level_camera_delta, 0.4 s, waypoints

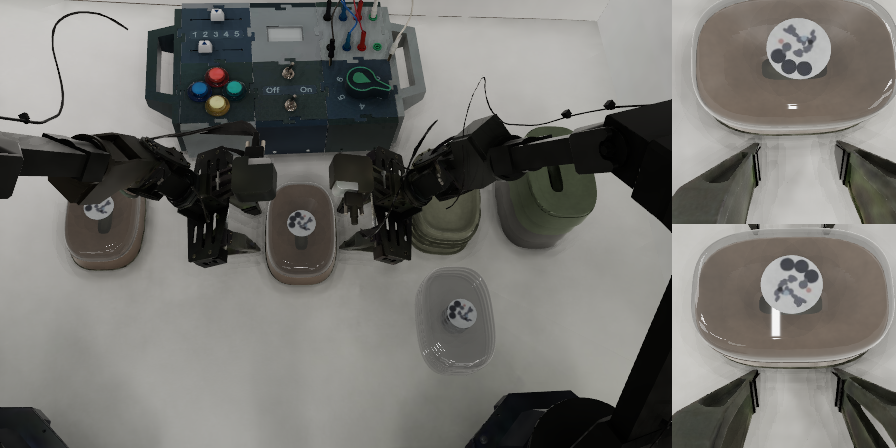R 77 737 314, -55 83 -3, -4 1 100, 47. L -52 738 307, 56 83 0, 2 -1 -100, 48. Camera 767, 8 92 40, 100 -8 0

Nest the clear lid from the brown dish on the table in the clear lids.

R503468498500500500499 L497468503500499499501
